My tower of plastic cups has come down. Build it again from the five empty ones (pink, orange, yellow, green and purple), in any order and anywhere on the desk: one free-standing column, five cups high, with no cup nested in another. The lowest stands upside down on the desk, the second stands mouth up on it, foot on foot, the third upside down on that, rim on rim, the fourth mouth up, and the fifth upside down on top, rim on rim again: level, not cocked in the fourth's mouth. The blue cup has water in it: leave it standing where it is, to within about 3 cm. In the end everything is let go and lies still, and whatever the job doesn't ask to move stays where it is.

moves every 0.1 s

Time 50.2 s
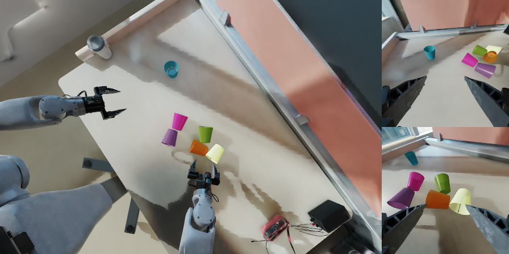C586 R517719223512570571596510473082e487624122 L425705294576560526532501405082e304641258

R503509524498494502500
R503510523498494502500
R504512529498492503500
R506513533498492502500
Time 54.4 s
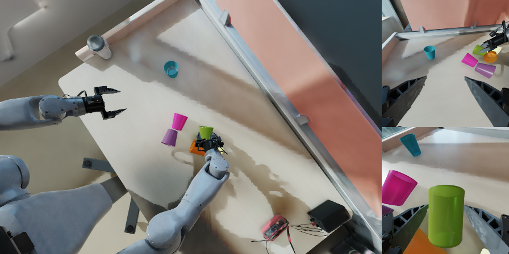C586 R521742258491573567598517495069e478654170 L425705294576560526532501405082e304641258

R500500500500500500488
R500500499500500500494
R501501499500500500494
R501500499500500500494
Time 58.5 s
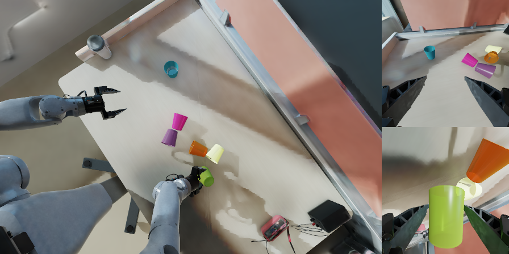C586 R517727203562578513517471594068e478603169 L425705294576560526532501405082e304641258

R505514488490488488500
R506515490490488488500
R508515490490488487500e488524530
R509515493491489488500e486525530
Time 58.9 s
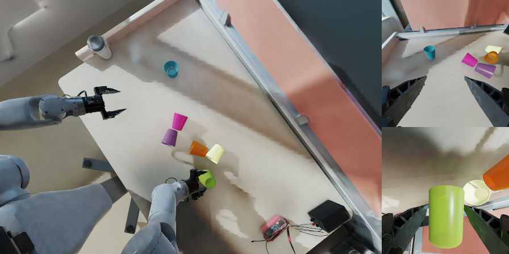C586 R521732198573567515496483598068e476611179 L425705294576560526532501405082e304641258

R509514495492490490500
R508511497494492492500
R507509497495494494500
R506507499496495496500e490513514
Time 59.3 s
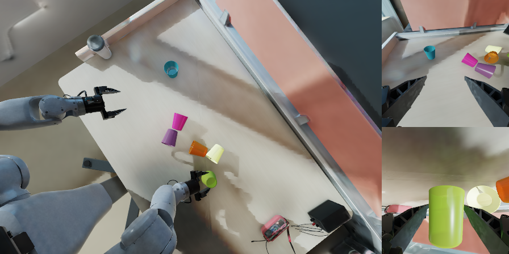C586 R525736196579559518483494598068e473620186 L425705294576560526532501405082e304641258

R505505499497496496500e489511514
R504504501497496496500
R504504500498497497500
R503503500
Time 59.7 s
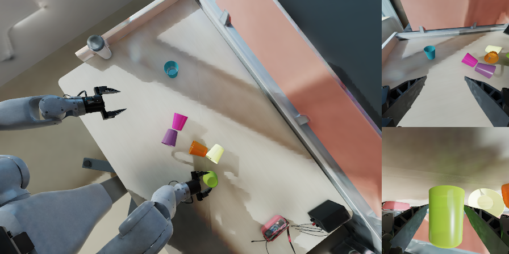C586 R526738196581556519478498598068e470624189 L425705294576560526532501405082e304641258

R503503500498498498500e493506508
R504503500498498497500e491508510
R502503501498497498500
hold
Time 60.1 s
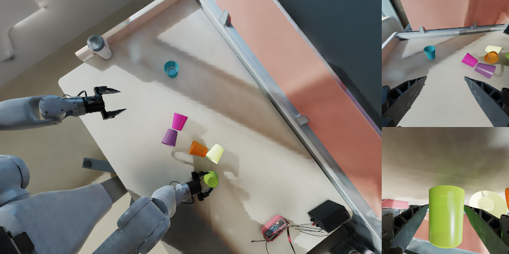C586 R527739196582554520475501597069e468626192 L425705294576560526532501405082e304641258

hold
hold
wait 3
R500502500
R500505499
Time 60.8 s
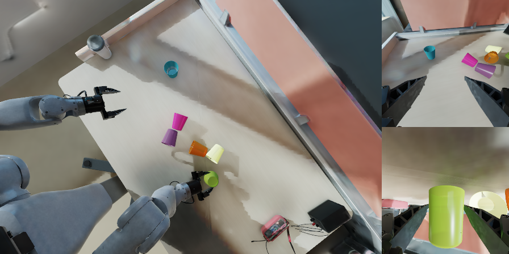C586 R527739196582554520475501597069e468627192 L425705294576560526532501405082e304641258

R500504499
R501503499
R501504499e495505505
R501504499e494505506
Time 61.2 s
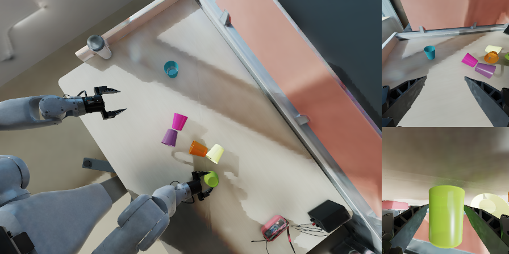C586 R528741196582554520476501597069e467628192 L425705294576560526532501405082e304641258

R499504501
R500503500
R500502499
R500501500
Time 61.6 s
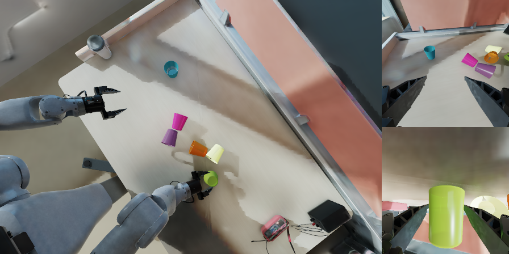C586 R527742196581554521475501597069e466630193 L425705294576560526532501405082e304641258

R500501500500501500515
R501500499500501500515
R500500500500500500510
Re496501503
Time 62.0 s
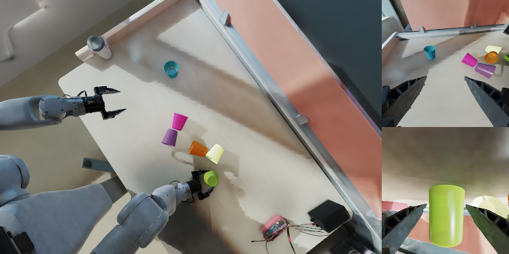C586 R528742196582554520475501597082e466630193 L425705294576560526532501405082e304641258

Re496501503
hold
hold
hold
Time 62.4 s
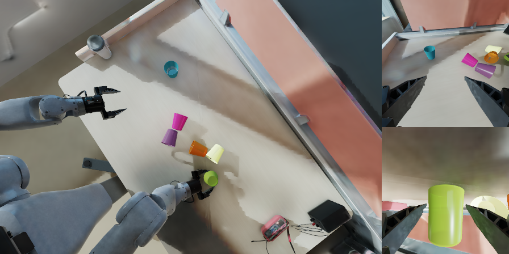C586 R528742196582554520475501597082e466630194 L425705294576560526532501405082e304641258

hold
R495498497
R489495497
R481488499500501500500
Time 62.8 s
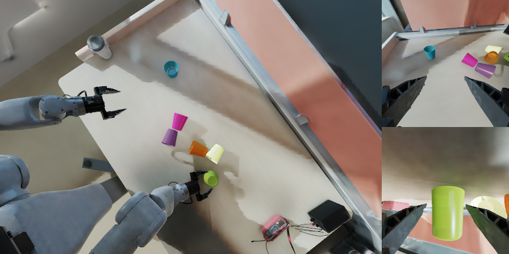C586 R524741194582554519476502597082e465628194 L425705294576560526532501405082e304641258

R475482500500502501500
R474477509501505503500
R477473517501508505500
R484471530501510506500e473459511
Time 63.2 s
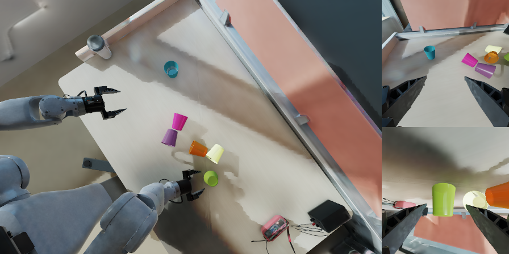C586 R514733197580560510486501599082e460617197 L425705294576560526532501405082e304641258

R490471538502513506500
R494475543503513506500
R494481543503512507500
R497487529502508504500e506489492
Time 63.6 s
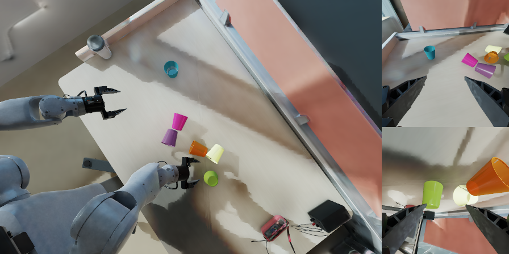C586 R511726211574567497505499600082e452606199 L425705294576560526532501405082e304641258

R497494530502508504500e513498492
R494502530502515508500
R496501526502509505500
R495504526502507504500e510513498
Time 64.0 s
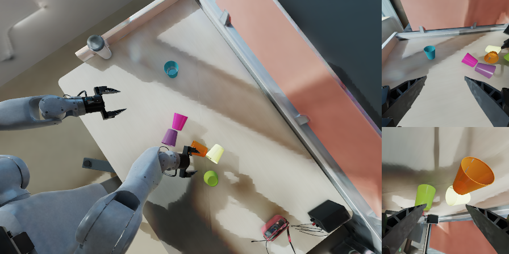C586 R509725221568573487519499598082e455608198 L425705294576560526532501405082e304641258

R493509525501510506500e514520498
R494510526503510506500
R495509520502508504500
R494508516501506503500
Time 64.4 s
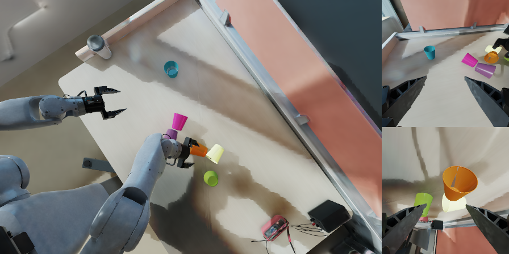C586 R508728228561577481531499595082e457614198 L425705294576560526532501405082e304641258

R495507514500504503500e508517498
R496505511500504502500e511516496
R496506508502505503500
R498504506501502502500
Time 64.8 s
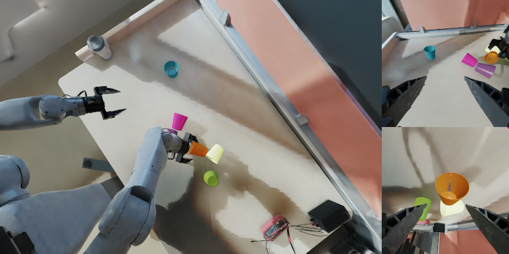C586 R506730233557579478536500593082e460620198 L425705294576560526532501405082e304641258

R499502505500502501500
R498502505
R497503506501501501500e507510496
R497503505500502502500e508510495
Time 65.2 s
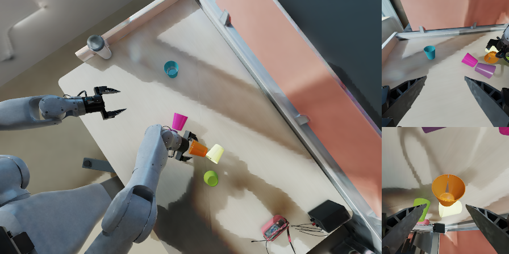C586 R506730235557579477537500593082e460622198 L425705294576560526532501405082e304641258

R497504504501504503500
R499502504
R499501502
hold
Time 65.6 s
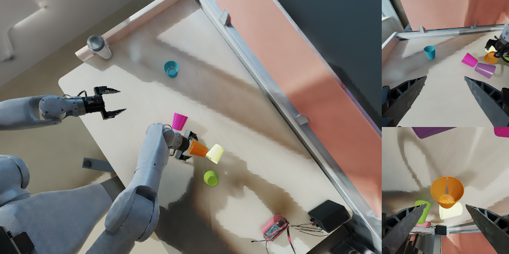C586 R506731236554580476540500592082e461625197 L425705294576560526532501405082e304641258

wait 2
R502505499
R505509498
R511514496500499499500
R513516495
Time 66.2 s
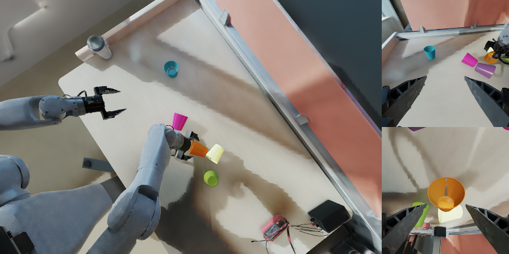C586 R508735235555580477539500592082e462628197 L425705294576560526532501405082e304641258

R509513495e508515494
R508511496e508513493
R506511495
R506509496
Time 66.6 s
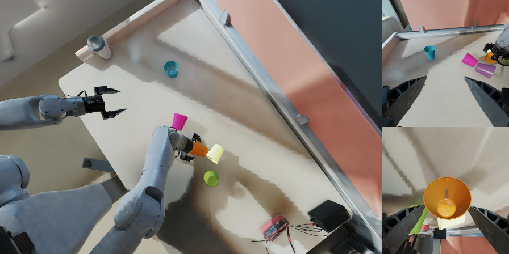C586 R510740234555580476539500592082e463633195 L425705294576560526532501405082e304641258

R506507497
R506506498
R505505498
R505504498
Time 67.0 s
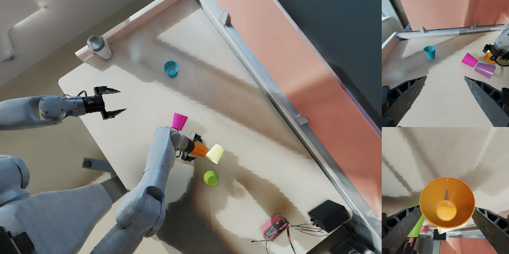C586 R512742233554580476539500592082e464636195 L425705294576560526532501405082e304641258

R505504498e505507494
R506504498e506508494
R502505497
R501502498500500500494
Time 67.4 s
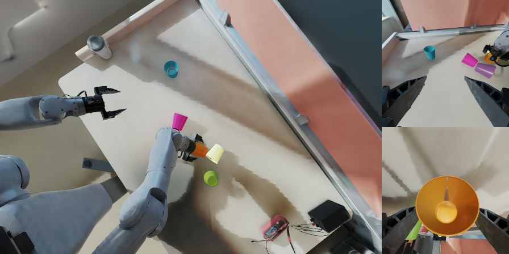C586 R513743233555580476539500592082e465638194 L425705294576560526532501405082e304641258

R501501499500500500494
R501500500500500500488
R501500500500500500488
R501500500500500500488
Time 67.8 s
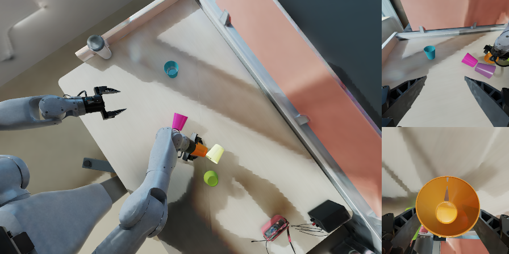C586 R513743233555580476539500592066e465638194 L425705294576560526532501405082e304641258

R501500500500500500488
R501500499500500500488
R500500499500500500494
R500500500500500500494
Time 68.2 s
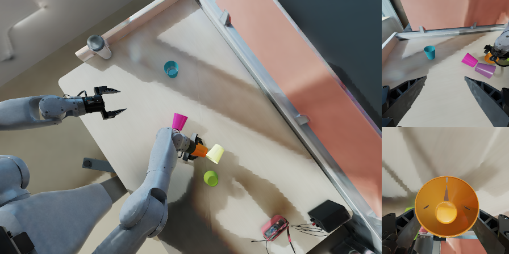C586 R513743233555580476539500592064e465638193 L425705294576560526532501405082e304641258

R500500500500500500494
R500500500500500500504
R499493501
R498487501
R498476496502501501500
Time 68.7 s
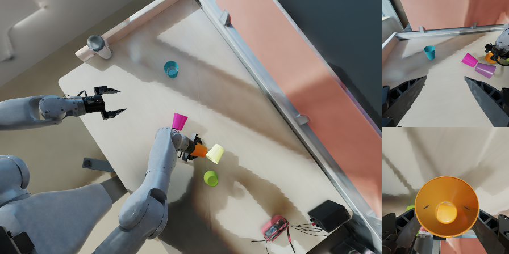C586 R513742233555580476539501592064e465636193 L425705294576560526532501405082e304641258

R498469491504502503500
R501463481507504506500
R502461473509505508500
R505465463511507510500
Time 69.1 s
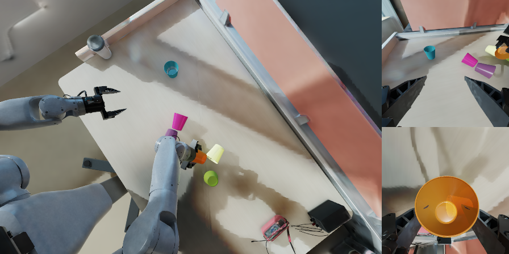C586 R510728224545588483544495590064e476617180 L425705294576560526532501405082e304641258

R506469459513508512500
R508475460512508512500
R509478465511507511500
R507483473509506508500
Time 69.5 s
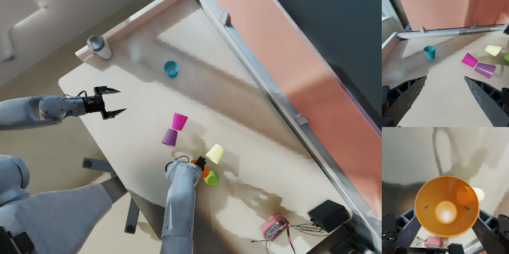C586 R512719210529596494553489584064e484607156 L425705294576560526532501405082e304641258

R508484473509507508500
R509485470510507511500
R510488476508506508500
R513489475509506508500
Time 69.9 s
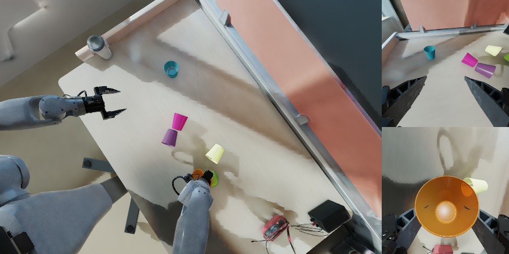C586 R514714200516599505560486579064e485604138 L425705294576560526532501405082e304641258

R513489472511506511500
R513492477507506507500
R516493480508507507500
R518493477511507511500
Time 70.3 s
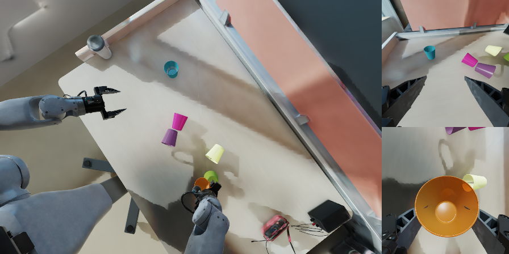C586 R518711192503598518567485573064e484607124 L425705294576560526532501405082e304641258

R527495470512509513500
R529496472513509513500
R530500474512509512500
R530502476512509512500
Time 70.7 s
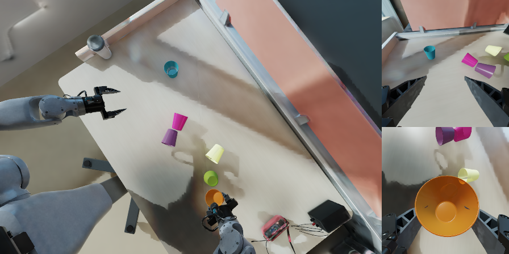C586 R529709182488592537577485562064e483614116 L425705294576560526532501405082e304641258

R522506487512509513500
R515510496511508513500
R500515513510506512500
R491517523508506510500
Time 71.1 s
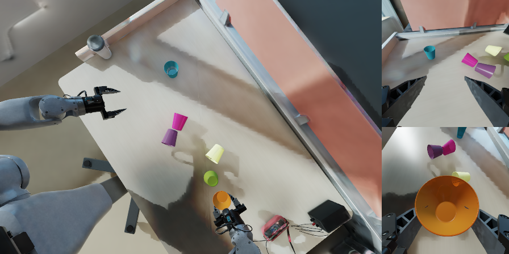C586 R532712184478581554586490550064e486622119 L425705294576560526532501405082e304641258

R488514521506504508500
R491511518505503506500
R492508517504502505500
R491507515503501504500
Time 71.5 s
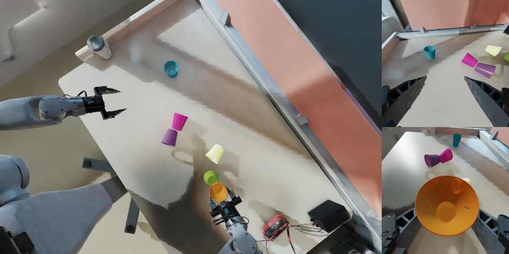C586 R529715191474575561589494546064e487627122 L425705294576560526532501405082e304641258

R493506513503501503500
R494505511503501503500
R496503508
R497503506501501501500
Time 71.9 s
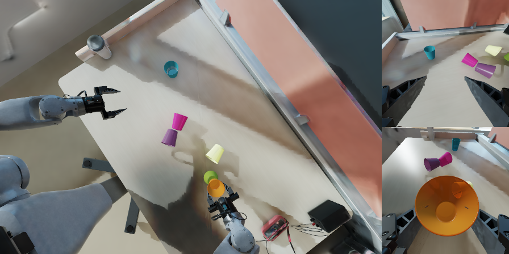C586 R527717194472572564589495545064e487629124 L425705294576560526532501405082e304641258

R498502506
R496502505501500502500
R497501506502500502500
R497502505
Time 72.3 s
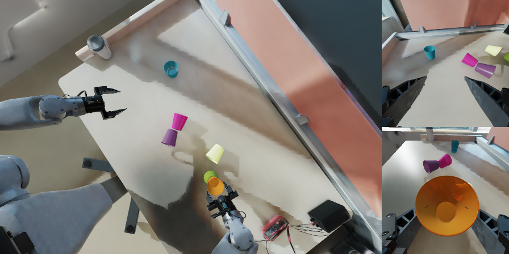C586 R526718197471570565590496544064e488630124 L425705294576560526532501405082e304641258

R497502505501501501500
R498501503
hold
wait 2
R500502500499500501500
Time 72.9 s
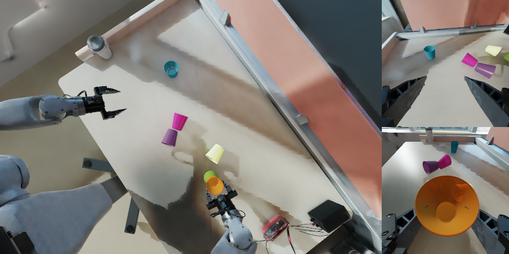C586 R525718198471569566590496543064e488631124 L425705294576560526532501405082e304641258

R501504499497500503500
R501503499498500502500
R500504500499500501500
R500505500
